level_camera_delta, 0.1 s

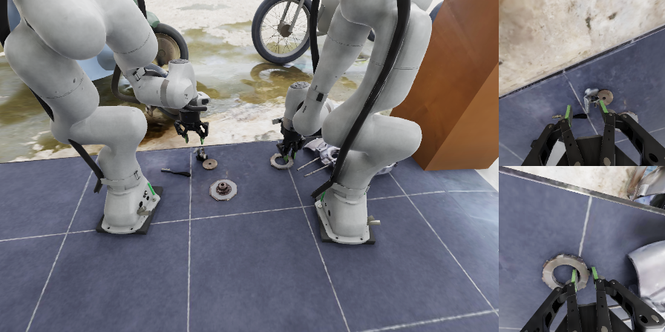R 178 772 870, 0 100 0, 89 0 45, 35. L -235 692 881, 1 100 -1, 99 -1 -12, 62. Camera 788, 0 69 72, 100 0 0

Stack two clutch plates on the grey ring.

R501499499500500500465 L500500500500500500501
